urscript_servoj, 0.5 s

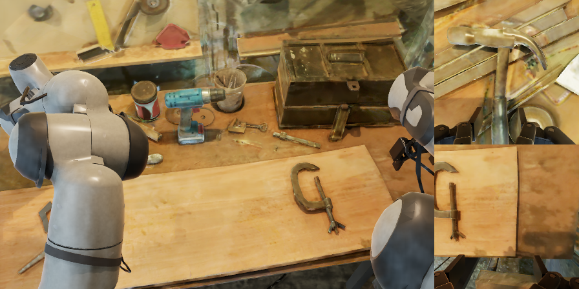R joints -48 8 30 -114 -5 120 -36, 543 -398 245, 0 0 -100, 33 -94 0, 88. L joints 0 48 36 -94 -40 131 92, 598 551 41, 5 -4 -100, -64 -77 0, 49. Camera -77 -32 1058, 59 10 -80, 18 -98 0
servoj([-0.8344, 0.1433, 0.5264, -1.9943, -0.0811, 2.0994, -0.6262]) # right
rq_move(1) # right
servoj([-0.0005, 0.8401, 0.6332, -1.6384, -0.6953, 2.2799, 1.6038]) # left
rq_move(113) # left

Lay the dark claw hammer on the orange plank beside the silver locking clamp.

rq_move(0) # right
servoj([0.0156, 0.8701, 0.6115, -1.6233, -0.7159, 2.3028, 1.6229]) # left
rq_move(173) # left
